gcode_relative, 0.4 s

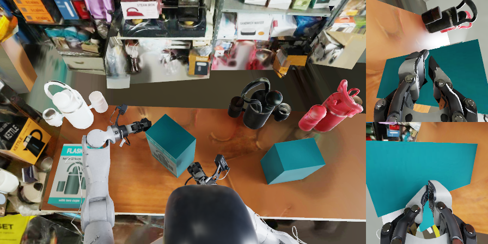R 414 3 197, 79 37 -50, -35 -40 -85, 0. L 606 207 201, 47 -85 -25, -26 -40 88, 0. Camera 75 30 1210, 47 2 -88, 3 -100 0

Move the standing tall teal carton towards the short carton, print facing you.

T1 G91 G1 X13.7 Y17.2 Z2.0
T2 G91 G1 X-12.5 Y-14.2 Z3.3 A-0.1 B-0.1 C0.1 S0.0
